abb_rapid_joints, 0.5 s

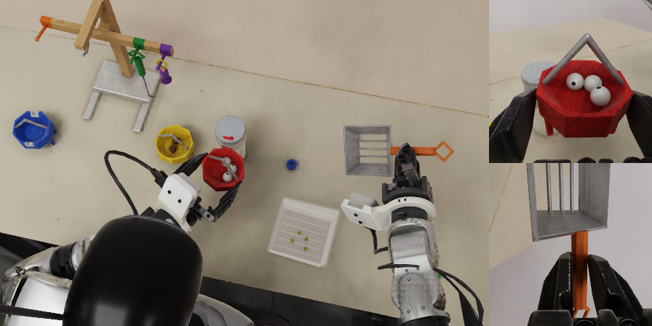R joints 38 -96 -37 -23 -22 5 6, 332 -271 214, 95 10 -28, 19 51 84, 12. L joints -18 33 -42 -48 -37 32 42, 266 -6 133, 88 -45 -15, -46 -89 -1, 64. Camera -22 -115 992, 34 8 -94, 24 -97 0
T_ROB_R: MoveAbsJ [38.2,-95.7,-37.3,-22.8,-22.2,5.3,5.8], vmax, fine, tool0;
T_ROB_R: g_MoveTo 11.9;
T_ROB_L: MoveAbsJ [-17.5,32.9,-42.1,-48.0,-37.5,32.4,41.8], vmax, fine, tool0;
T_ROB_L: g_MoveTo 64.0;

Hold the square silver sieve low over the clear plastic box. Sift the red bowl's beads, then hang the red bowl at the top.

T_ROB_R: MoveAbsJ [37.7,-95.6,-38.0,-21.3,-21.1,4.3,5.4], vmax, fine, tool0;
T_ROB_R: g_MoveTo 0.0;
T_ROB_L: MoveAbsJ [0.1,54.2,-5.0,-53.0,-59.1,24.5,36.1], vmax, fine, tool0;
T_ROB_L: g_MoveTo 22.6;
